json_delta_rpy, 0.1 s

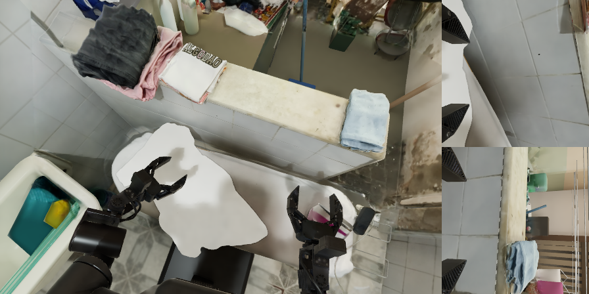R 417 -223 321, 97 9 -23, 10 -100 0, 99. L 357 220 201, 77 -36 -53, -47 -88 -8, 82. Camera 233 13 1012, 29 10 -95, 33 -94 0

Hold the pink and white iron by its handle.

{"right": {"position": {"x": -8.6, "y": -1.0, "z": -6.0}, "rotation": {"roll": 0.1, "pitch": -0.6, "yaw": -1.0}}, "left": {"position": {"x": -1.8, "y": -14.3, "z": -1.9}, "rotation": {"roll": 0.3, "pitch": -1.0, "yaw": -1.7}, "grip": 0.72}}
